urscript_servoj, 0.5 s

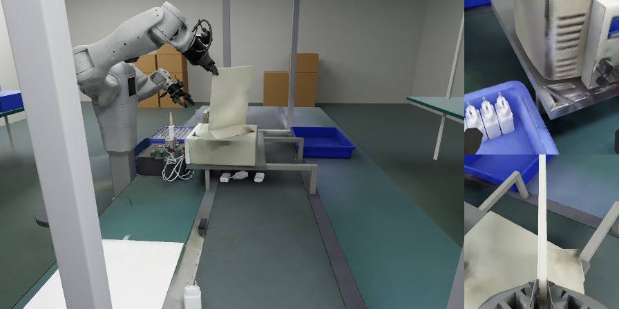R joints 54 -26 -33 -66 72 59 67, 509 -331 529, 52 59 -62, 57 -78 -26, 4. L joints 133 -63 -166 -128 -17 48 -81, 256 404 280, 74 -32 -60, -40 -92 1, 82. Camera 645 -1523 624, -7 94 -32, 100 7 -1
servoj([0.9361, -0.4510, -0.5759, -1.1512, 1.2502, 1.0343, 1.1612]) # right
rq_move(243) # right
servoj([2.3201, -1.1079, -2.8976, -2.2275, -0.2967, 0.8294, -1.4087]) # left
rq_move(0) # left

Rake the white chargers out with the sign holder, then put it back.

servoj([0.9186, -0.4088, -0.8914, -0.9462, 1.8395, 1.0352, 0.7790]) # right
rq_move(255) # right
